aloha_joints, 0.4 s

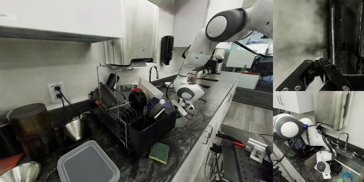R joints -26 55 -5 -107 120 157 -44, 527 -301 -105, 55 2 -83, 81 -22 54, 44. Camera 305 480 402, 54 -77 -34, -82 -58 -1
[-0.454, 0.951, -0.081, -1.871, 2.094, 2.745, -0.760, 0.50]

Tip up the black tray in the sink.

[-0.462, 0.899, -0.099, -1.923, 2.298, 2.593, -0.972, 0.50]
